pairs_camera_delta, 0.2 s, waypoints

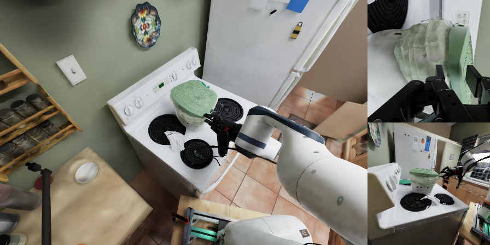R 117 -21 761, -66 -38 64, -19 -74 -64, 32. Camera 799, 0 -60 -80

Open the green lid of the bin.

position x=-6 y=-21 z=+4 rotation rx=+0.5 ry=-0.8 rz=-0.3 grip=-1
